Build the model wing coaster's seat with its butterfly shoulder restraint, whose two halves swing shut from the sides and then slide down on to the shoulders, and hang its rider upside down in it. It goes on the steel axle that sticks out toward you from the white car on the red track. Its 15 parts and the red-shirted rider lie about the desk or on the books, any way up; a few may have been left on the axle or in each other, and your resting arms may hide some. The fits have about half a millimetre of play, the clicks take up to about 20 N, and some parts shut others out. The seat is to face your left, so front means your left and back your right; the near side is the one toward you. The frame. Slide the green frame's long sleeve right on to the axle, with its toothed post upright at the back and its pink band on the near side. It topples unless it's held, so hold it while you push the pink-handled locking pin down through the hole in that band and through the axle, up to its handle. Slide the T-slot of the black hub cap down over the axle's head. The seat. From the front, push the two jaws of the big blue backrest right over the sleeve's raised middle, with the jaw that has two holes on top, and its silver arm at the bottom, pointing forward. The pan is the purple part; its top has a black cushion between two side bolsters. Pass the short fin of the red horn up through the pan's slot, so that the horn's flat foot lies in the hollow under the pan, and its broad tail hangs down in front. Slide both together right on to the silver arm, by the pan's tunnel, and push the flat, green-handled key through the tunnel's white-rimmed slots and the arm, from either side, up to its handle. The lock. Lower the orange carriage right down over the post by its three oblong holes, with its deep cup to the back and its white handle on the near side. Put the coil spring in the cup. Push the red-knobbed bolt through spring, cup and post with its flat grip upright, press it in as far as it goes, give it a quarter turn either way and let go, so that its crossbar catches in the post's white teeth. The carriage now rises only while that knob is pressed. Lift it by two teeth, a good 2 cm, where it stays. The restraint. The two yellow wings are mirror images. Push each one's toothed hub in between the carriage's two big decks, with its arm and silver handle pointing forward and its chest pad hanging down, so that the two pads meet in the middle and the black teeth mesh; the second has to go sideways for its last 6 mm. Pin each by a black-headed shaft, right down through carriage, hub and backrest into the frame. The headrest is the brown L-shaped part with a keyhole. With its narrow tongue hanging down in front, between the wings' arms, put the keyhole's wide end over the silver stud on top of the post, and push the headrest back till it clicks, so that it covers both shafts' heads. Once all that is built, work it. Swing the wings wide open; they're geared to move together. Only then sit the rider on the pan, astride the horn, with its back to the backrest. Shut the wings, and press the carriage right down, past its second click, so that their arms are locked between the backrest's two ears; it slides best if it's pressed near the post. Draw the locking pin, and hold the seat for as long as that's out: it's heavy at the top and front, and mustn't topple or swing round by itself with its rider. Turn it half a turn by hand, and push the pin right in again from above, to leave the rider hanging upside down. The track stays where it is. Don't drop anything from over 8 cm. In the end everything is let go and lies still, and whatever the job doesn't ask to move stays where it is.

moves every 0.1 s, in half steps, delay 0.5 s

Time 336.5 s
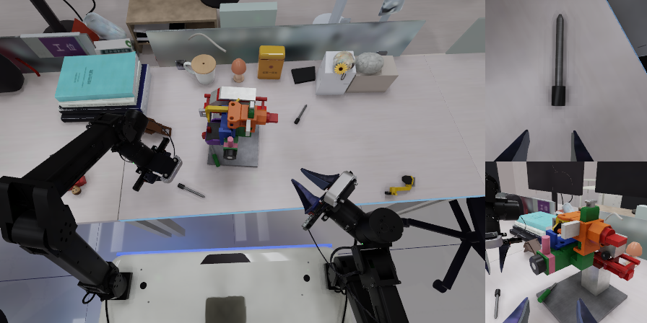C567 R534640294426499567567502574034 L449687307543588481458501409030

L516534497
L516526503
L516524503
L518526499
L516522499
L512512501
